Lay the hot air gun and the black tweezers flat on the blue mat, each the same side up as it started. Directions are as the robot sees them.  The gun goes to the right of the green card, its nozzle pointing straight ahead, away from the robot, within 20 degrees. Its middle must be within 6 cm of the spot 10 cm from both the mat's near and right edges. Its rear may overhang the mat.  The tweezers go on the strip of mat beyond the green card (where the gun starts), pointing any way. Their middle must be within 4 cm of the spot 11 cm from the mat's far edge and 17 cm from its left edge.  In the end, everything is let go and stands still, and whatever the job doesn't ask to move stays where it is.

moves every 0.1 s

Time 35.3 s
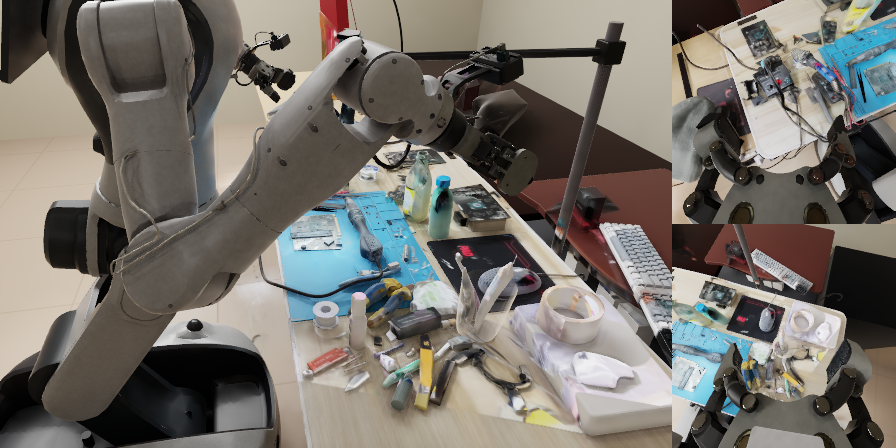C531 R555572412577555533542496409121e448588374 L466603599580558485480503402121e353566559

R495509508500495501500
R490519516499490502500
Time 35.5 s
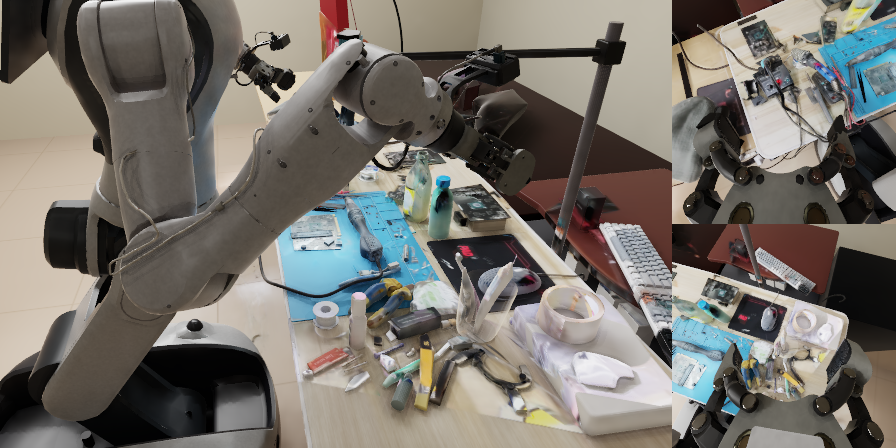C531 R554574414575555536546495411121e447588373 L466603599580558485480503402121e353566559

R487526520499487503491e485491484
R486529522499486504491e485487480
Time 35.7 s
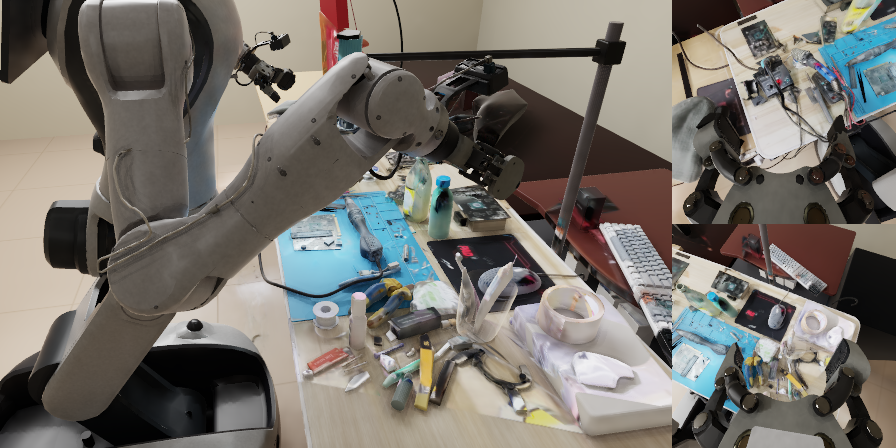C531 R552579419570556544555496416116e445587371 L466603599580558485480503402121e353566559

R488526514497489504494
R488525515498489503493
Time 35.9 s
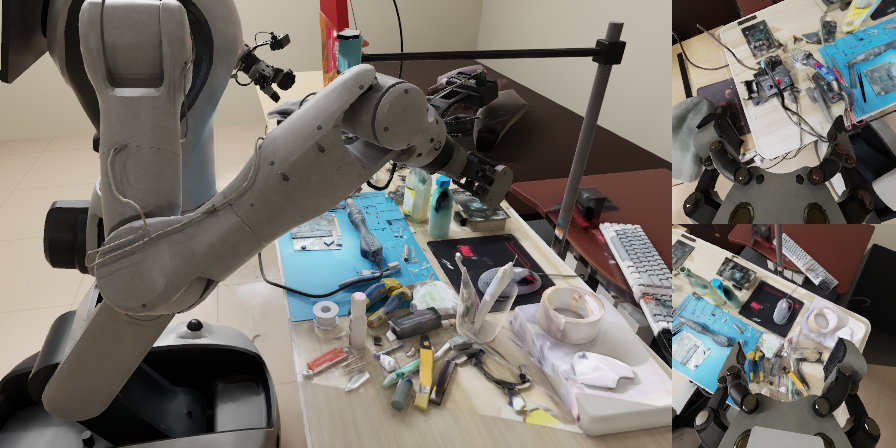C531 R549583423565558548561496421112e443585369 L466603599580558485480503402121e353566559

R487526519498487503494
R489524516499489503500e496492491
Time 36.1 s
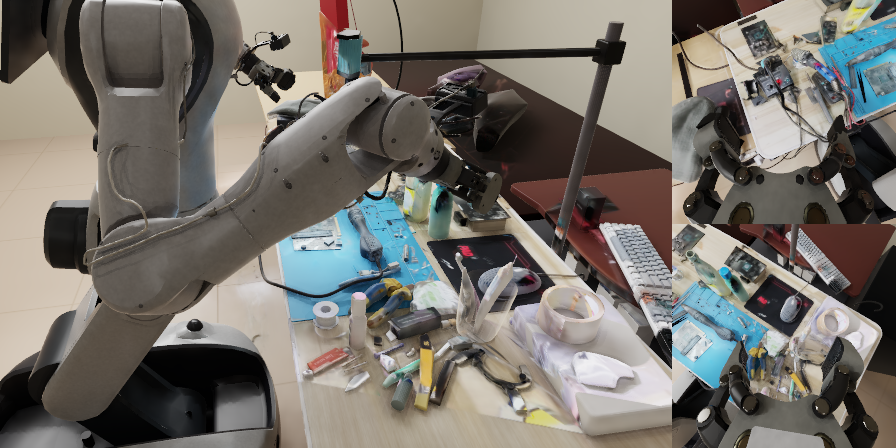C531 R547588427560560553568496427107e442585368 L466603599580558485480503402121e353566559

R489523516499489502494e497492491
R487528517497487503494
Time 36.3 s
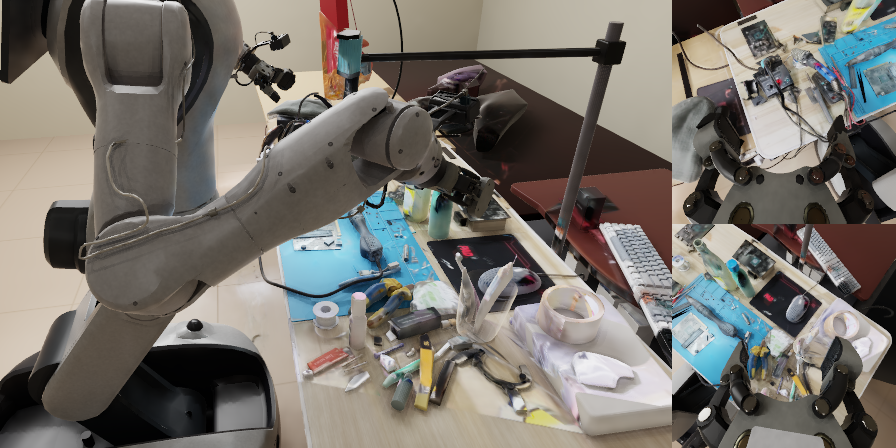C531 R544593430555561557574496433104e442583367 L466603599580558485480504402121e353566559

R488524515498489503500
R489522516498489502494
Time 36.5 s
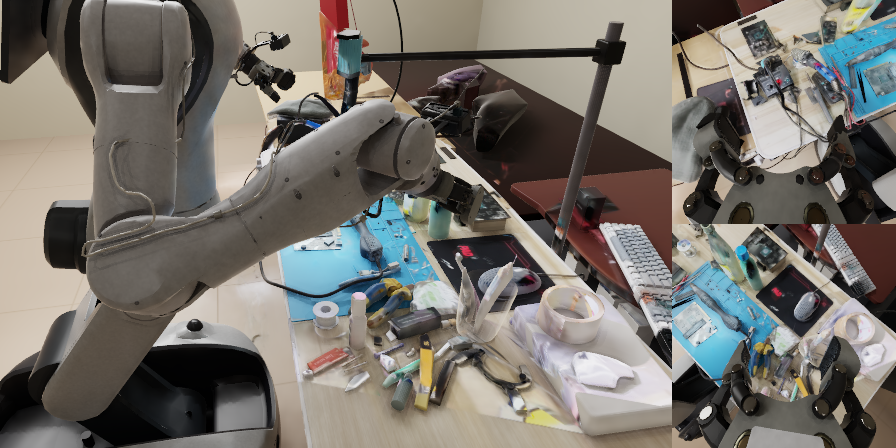C531 R542598433549563561580497440101e442583366 L466603599580558485480503402121e353566559

R488525519498487502495
R490523516498489502500
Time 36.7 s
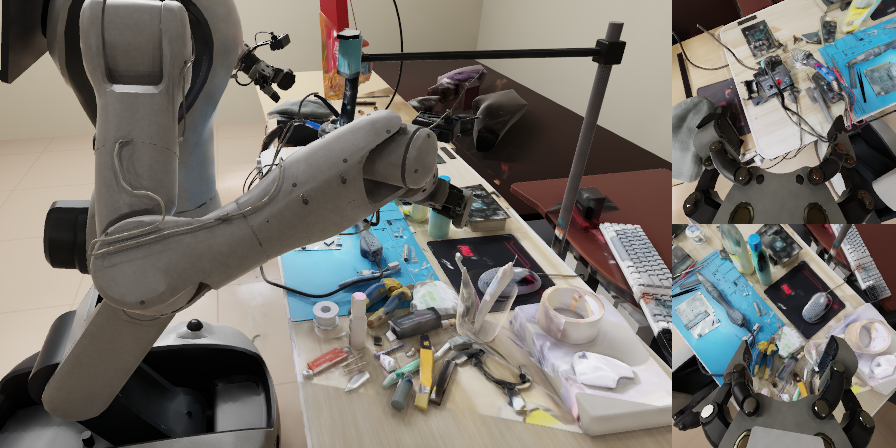C531 R539603437542564564585497447097e443583367 L466603599580558485480503402121e353566559

R490522516498489502494
R488524519498487502494
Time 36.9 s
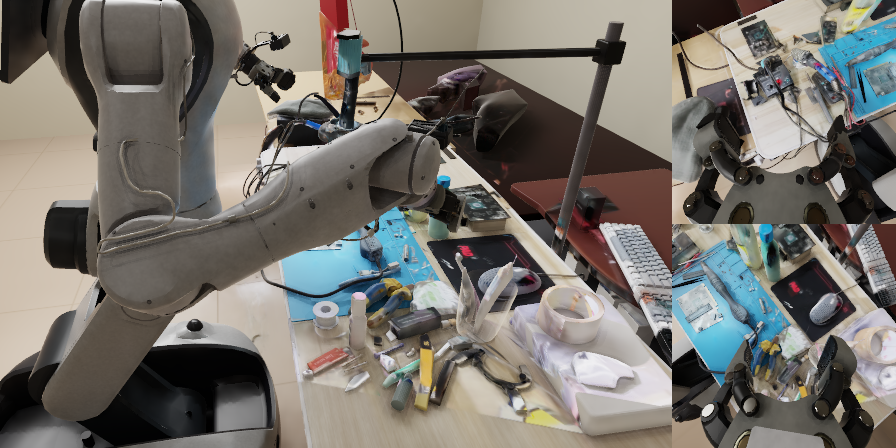C531 R537607441536566566589497455094e444583367 L466603599580558485480503402121e353566559

R490521516498490501500
R490521517498490501494
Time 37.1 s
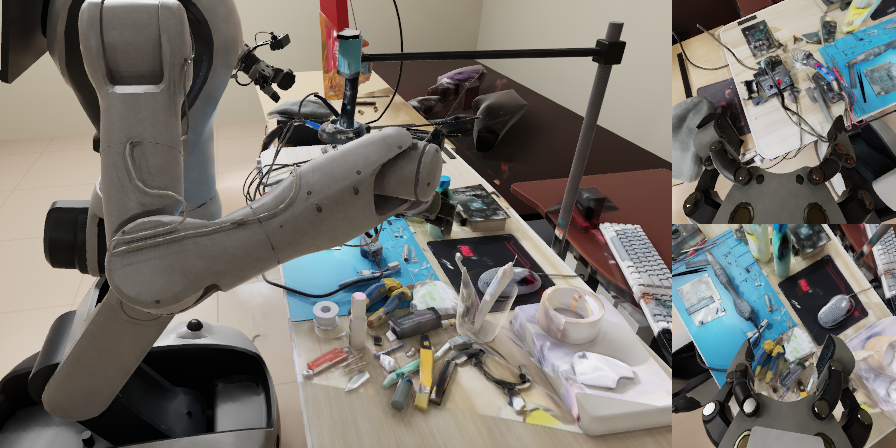C531 R535611444531567567592497461091e446584368 L466603599580558485480503402121e353566559

R487524521498487502494
R489520518498489502500
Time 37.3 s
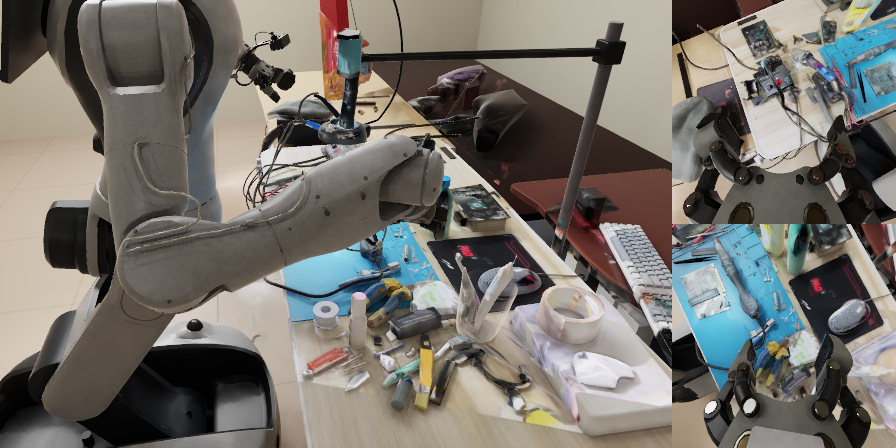C531 R532616448523569569595498470086e447585369 L466603599580558485480503402121e353566559

R489519519498489501494e513497501
R487522522497487501494e516496501
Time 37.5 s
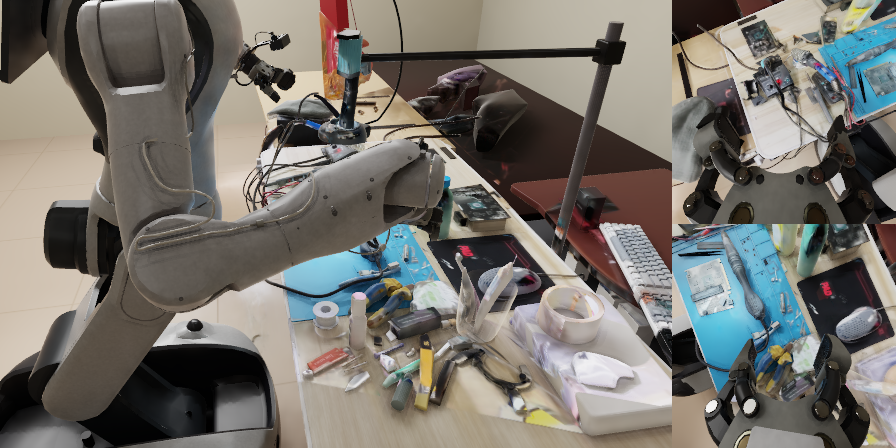C531 R529620452517570570598498478083e450584370 L466603599580558485480503402121e353566559

R488521516497489501500
R489518517497489501494
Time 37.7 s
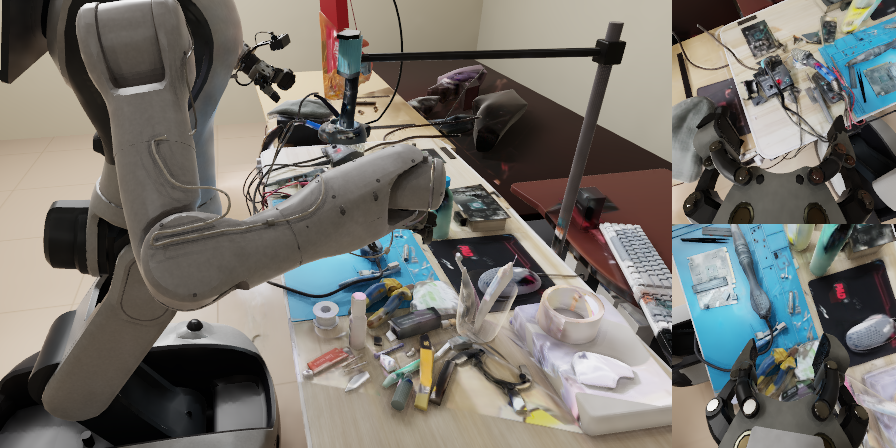C531 R527624455511572569599498486080e452584371 L466603599580558485480503402121e353566559

R486521522497487501495
R487518521497489501500e516497505
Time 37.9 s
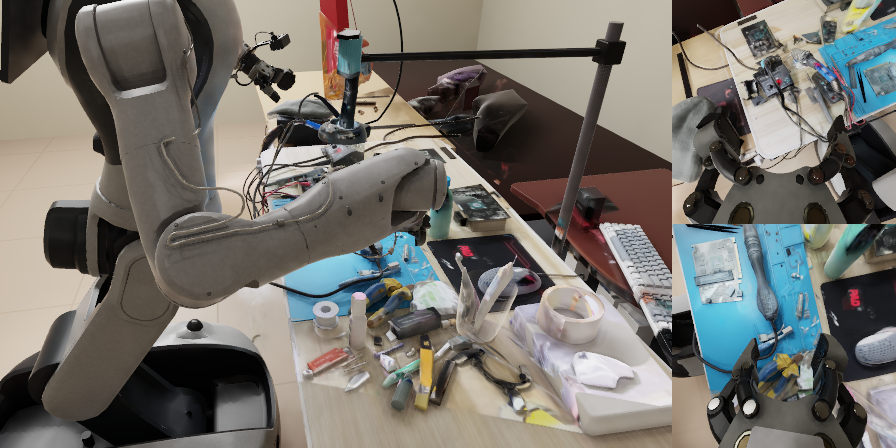C531 R523628459505573568600499495076e455585373 L466603599580558485480503402121e353566559

R488516520497490501494e517494502
R489516516496490500494
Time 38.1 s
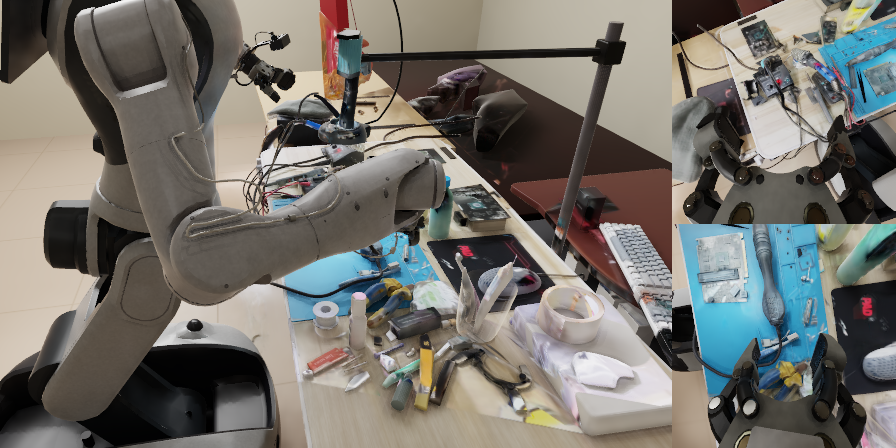C531 R521632463500575567600499502073e458584374 L466603599580558485480503402121e353566559

R490514516497491500500
R491511515498493500500e513496503
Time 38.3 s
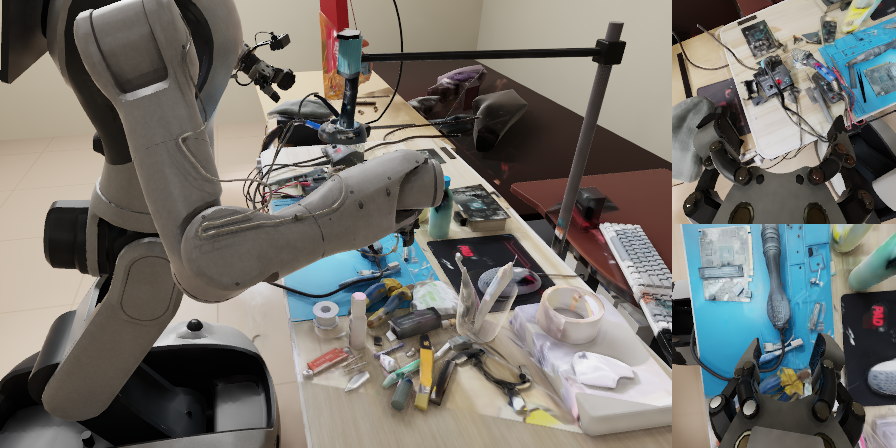C531 R519634466496576565600499508071e460585375 L466603599580558485480503402121e353566559

R493508512499494500500e514491499
R495507506498495500500
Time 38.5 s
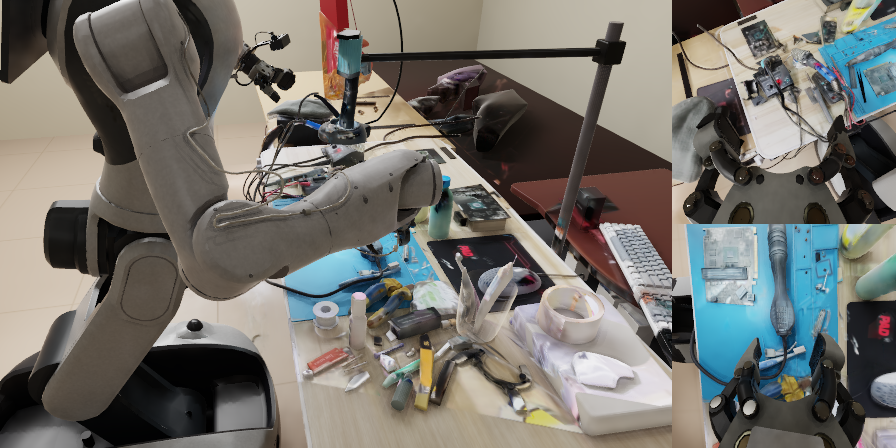C531 R517636468493576564599499512071e463583376 L466603599580558485480503402121e353566559

R496506505498496500500
R496505505499497499500
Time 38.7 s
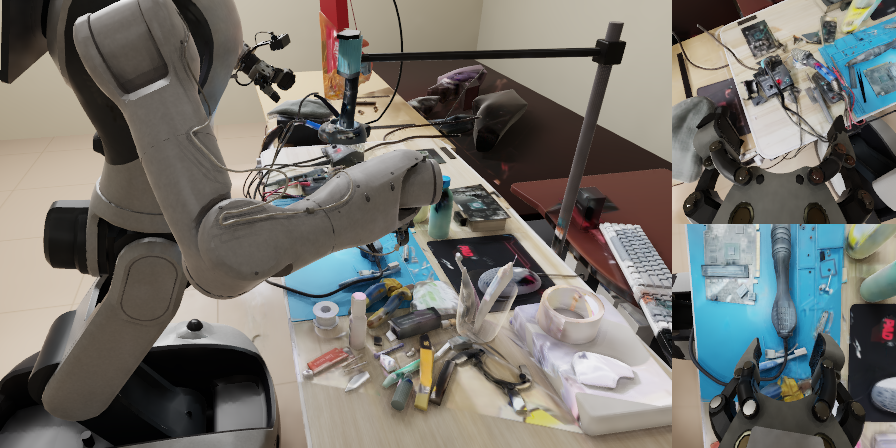C531 R517637469492577563599499514071e464583376 L466603599580558485480503402121e353566559

R496504505499497500500e511490496
R496504505e513487495
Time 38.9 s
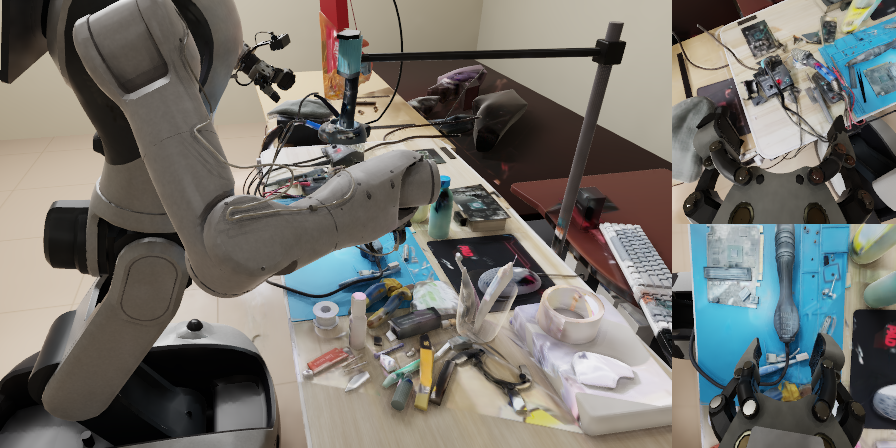C531 R515637471490577563599499516071e466582376 L466603599580558485480503402121e353566559

R499504501498498499500
R498504502498498499500
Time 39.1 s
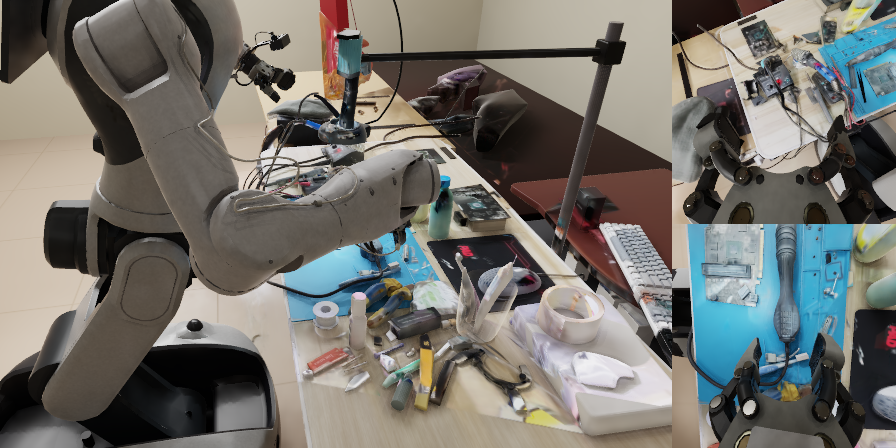C531 R515638471490578562599499517071e467581375 L466603599580558485480503402121e353566559

R498503503
R499501503e508492498
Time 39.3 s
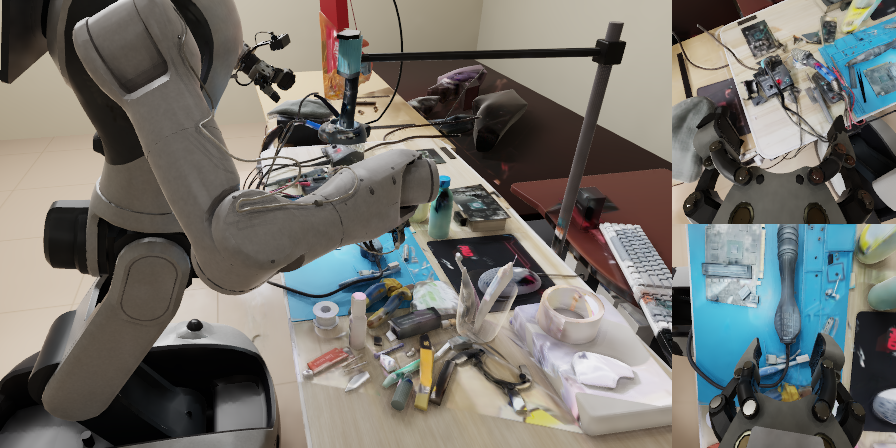C531 R515639472489578562598499518071e468580376 L466603599580558485480503402121e353566559

Re507491496
R501501498
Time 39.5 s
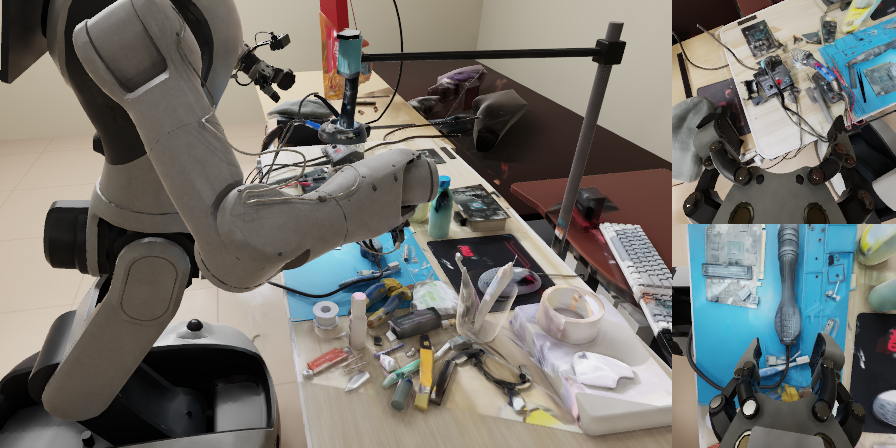C531 R515639472489578562598499518071e469579375 L466603599580558485480503402121e353566559

hold
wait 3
R498503511499499500494
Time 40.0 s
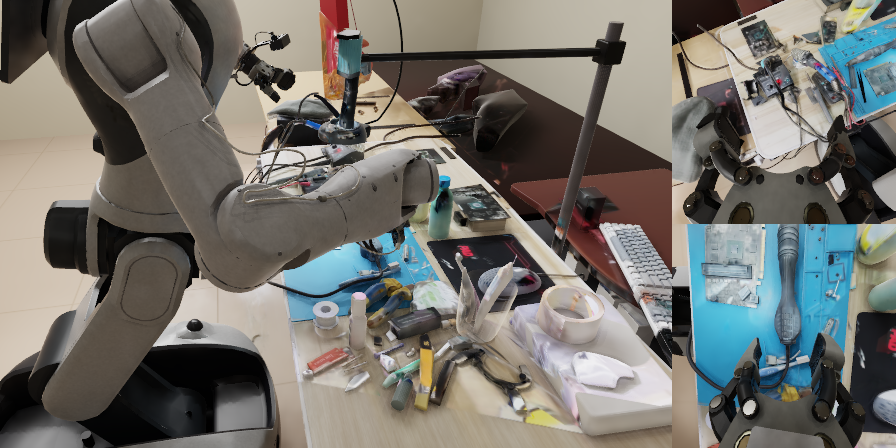C531 R515639472489578561598499518070e469579376 L466603599580558485480503402121e353566559

R496507523498499500494
R493508534497499499492
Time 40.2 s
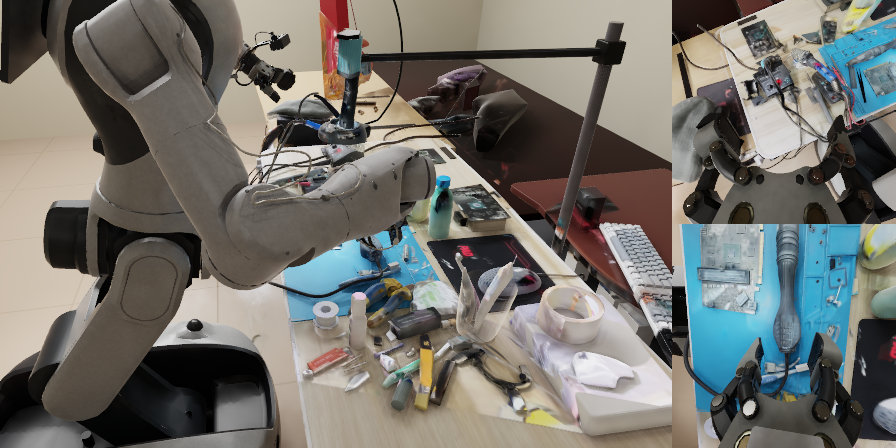C531 R514641477490580559598499518065e471581379 L466603599580558485480503402121e353566559

R492509537497499499495e515506525
R492507535498498500500e516503523
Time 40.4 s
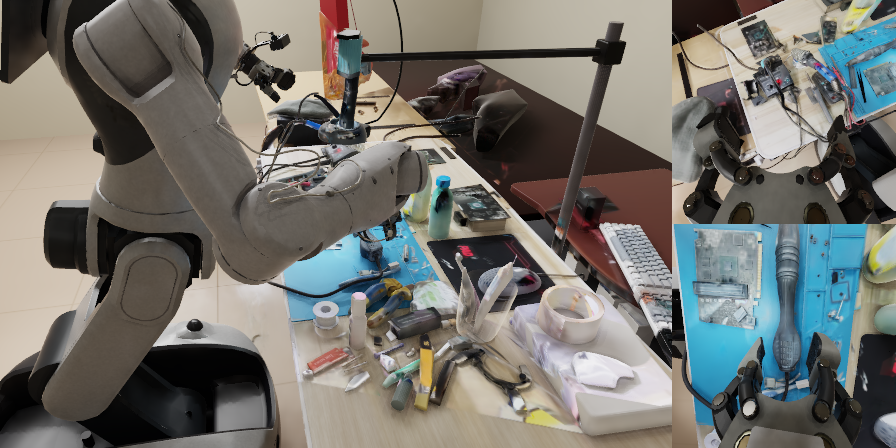C531 R513643484490581558598499519061e473582384 L466603599580558485480503402121e353566559

R494511532497498499500
R495513530497499499500
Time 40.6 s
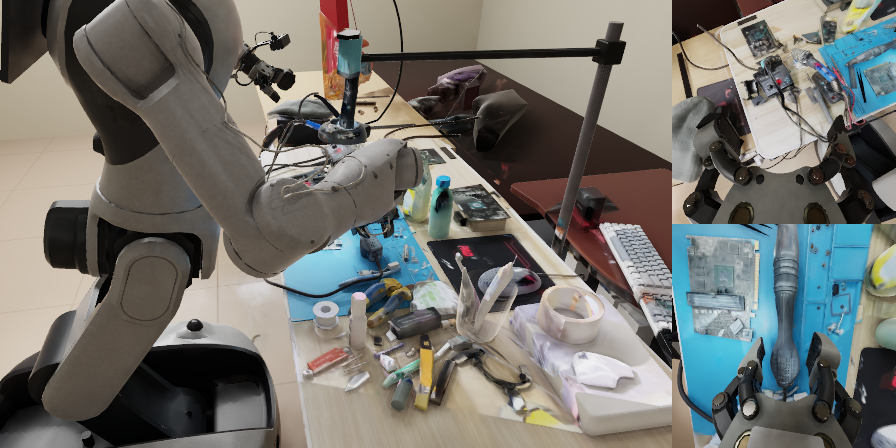C531 R512646489490583555598499519061e476583389 L466603599580558485480503402121e353566559

R493509523
R496509515
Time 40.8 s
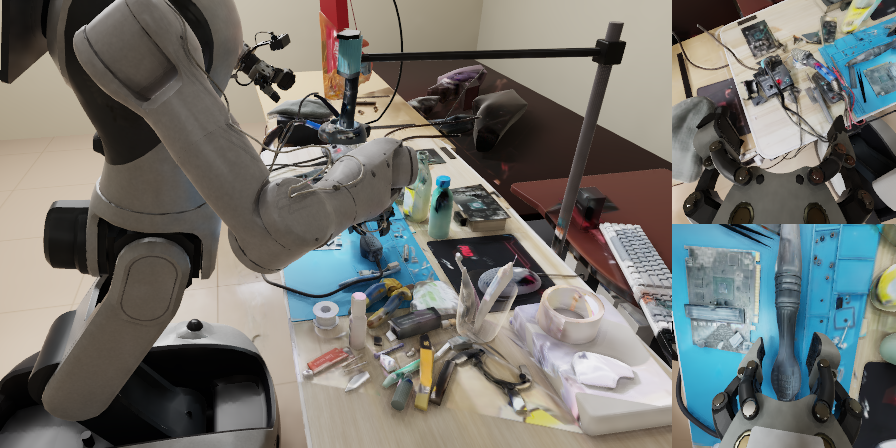C531 R511648493490583555598499520061e476585392 L466603599580558485480503402121e353566559

R498513510
R497509507e505498505
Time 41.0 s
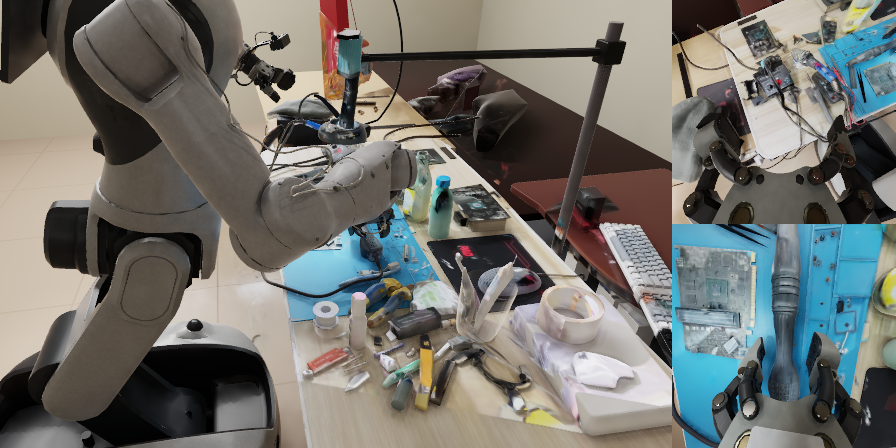C531 R511650495490583555598499520061e476585394 L466603599580558485480503402121e353566559

R497504503500500501460e505496501
R501500500500500500460
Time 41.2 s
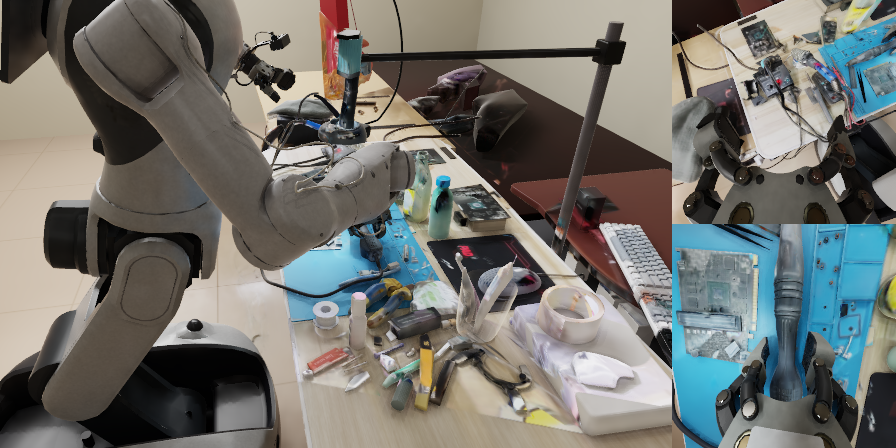C531 R510650496489583555598499520039e477584394 L466603599580558485480503402121e353566559

R501500499500500500460
R500500500500500500471
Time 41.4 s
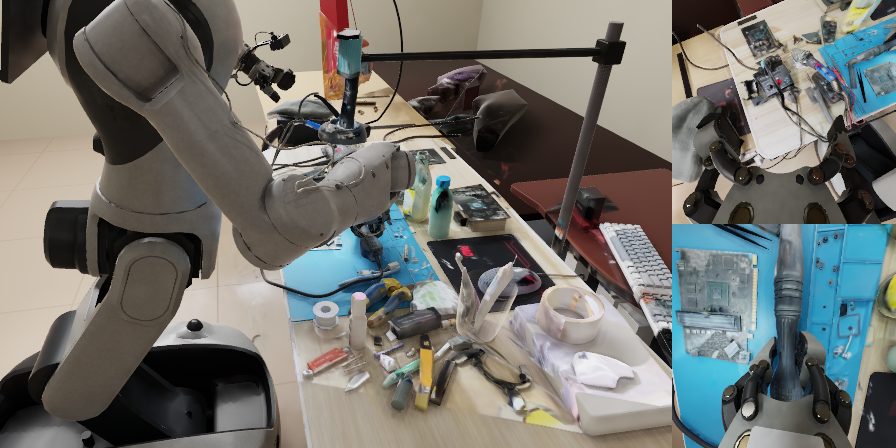C531 R510650496489583555598499520027e477584394 L466603599580558485480503402121e353566559

R500500499500500500474
R500500499500500500474
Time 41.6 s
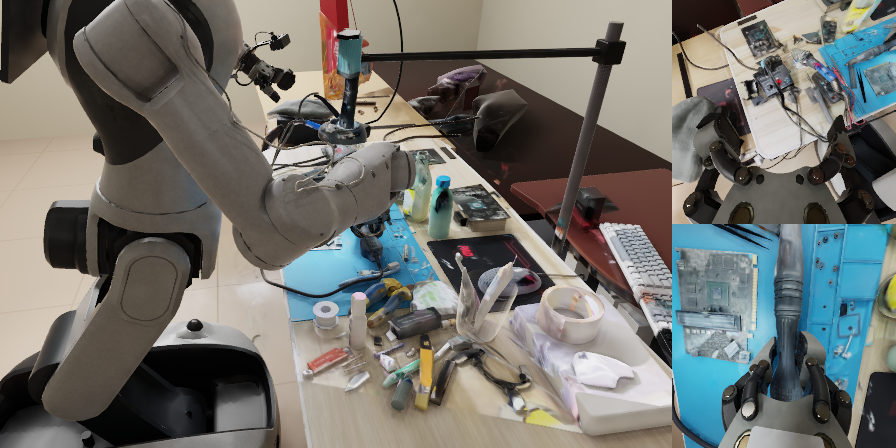C531 R510650496489583555598499520027e477584394 L466603599580558485480503402121e353566559

R500500500500500500474
R501493498
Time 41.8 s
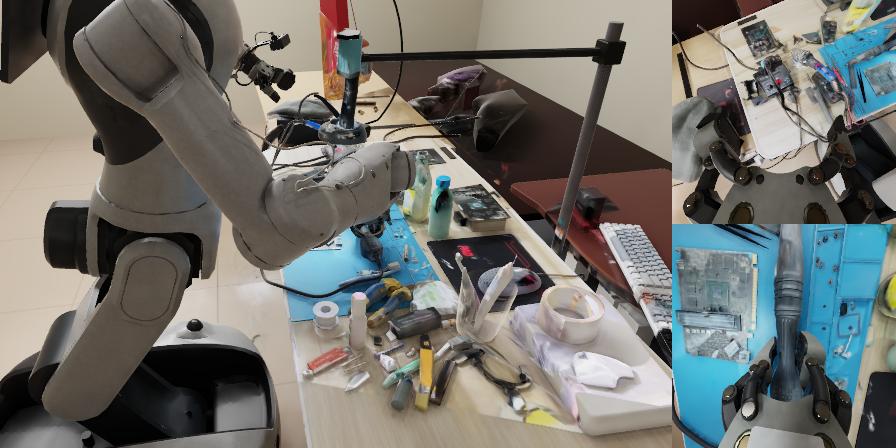C531 R510650495489583555598500520027e477584394 L466603599580558485480503402121e353566559

R501486496
R502481496
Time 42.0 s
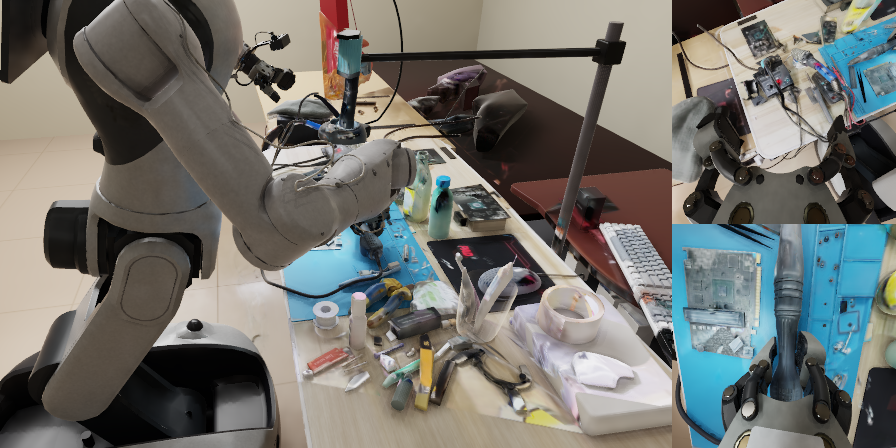C531 R510648494489583554598500520027e478583392 L466603599580558485480503402121e353566559

R503479497
R503487499
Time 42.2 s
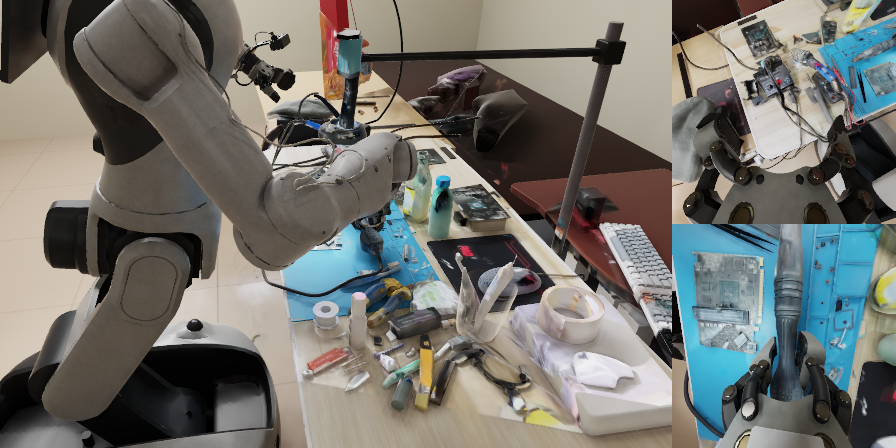C531 R510645493489583554598500520027e478582391 L466603599580558485480503402121e353566559

R503494500
R502497501
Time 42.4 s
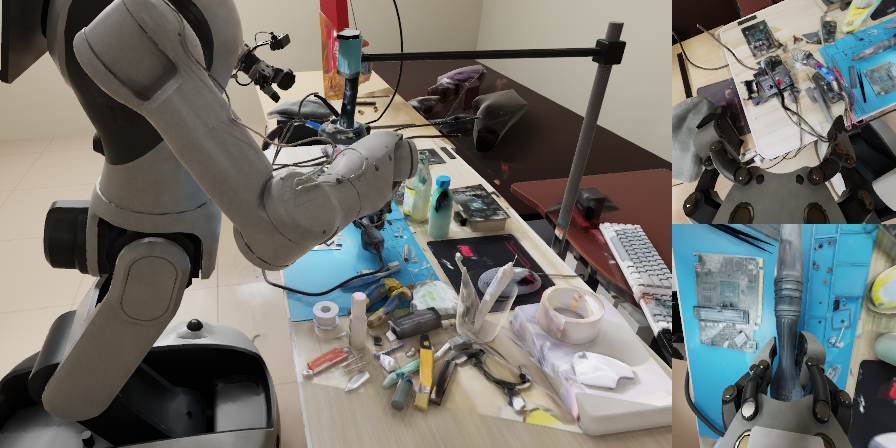C531 R511644493489583555598500520027e478582391 L466603599580558485480503402121e353566559

R501497501
R501497502
R501497502
R501498501
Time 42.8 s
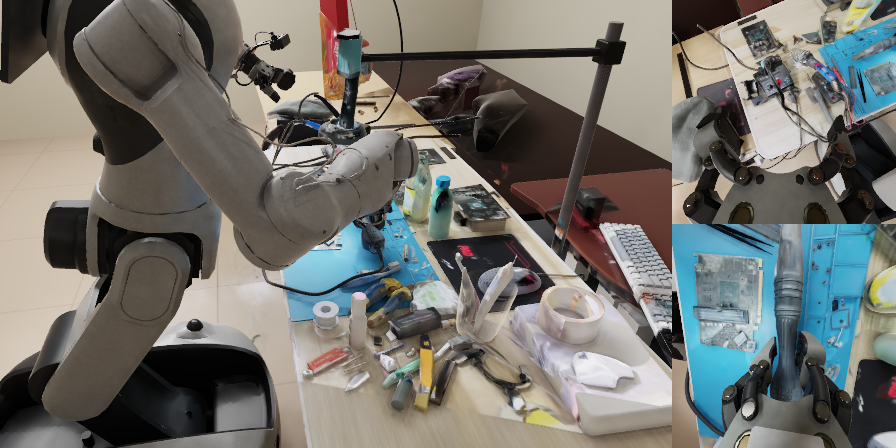C531 R511644493489583555598500520027e478582391 L466603599580558485480503402121e353566559

hold
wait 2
R496500495500507500490
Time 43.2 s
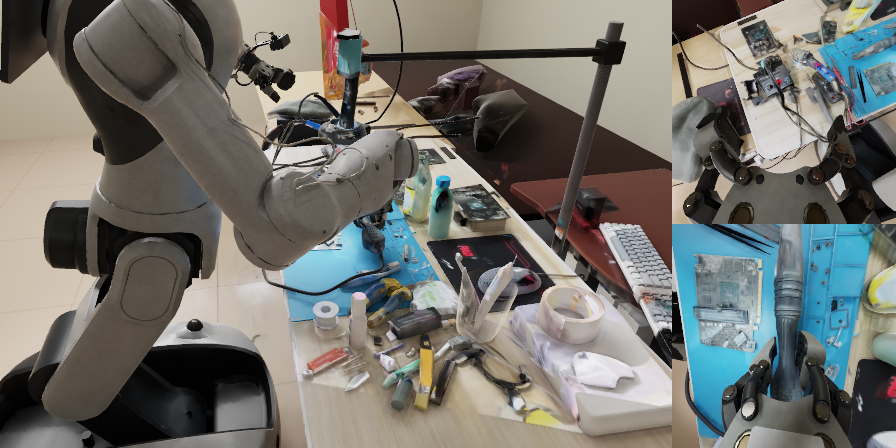C531 R511643493491583555598499518027e478582390 L466603599580558485480503402121e353566559

R492500489500515500490
R488502483499518500490
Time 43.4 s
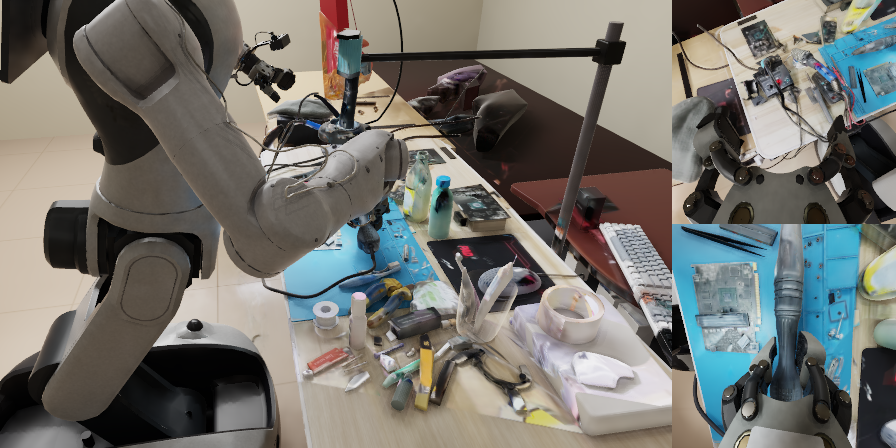C531 R510643492498583556600499505027e474583387 L466603599580558485480503402121e353566559

R487503482499518500490
R487502483500518501490
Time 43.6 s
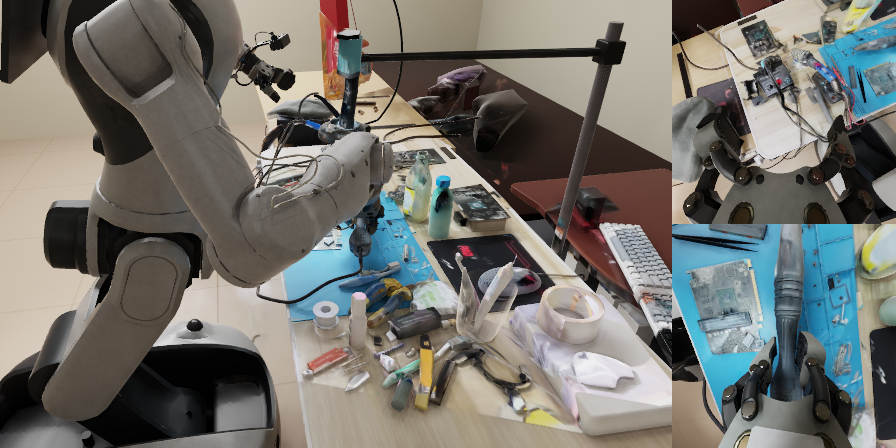C531 R509643489506583556600499491027e470584382 L466603599580558485480503402121e353566559

R486503483500518501490
R487503483499518500490
